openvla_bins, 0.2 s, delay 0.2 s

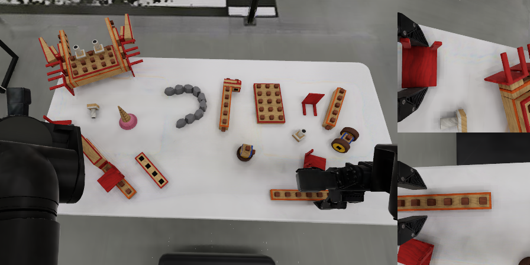R 346 177 677, 1 39 92, 1 -92 39, 45. L -469 -14 798, -3 -13 99, 100 -6 3, 66. Camera 740, 0 -39 -92

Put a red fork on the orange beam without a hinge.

130 127 127 128 128 128 113 128 126 126 128 128 128 61
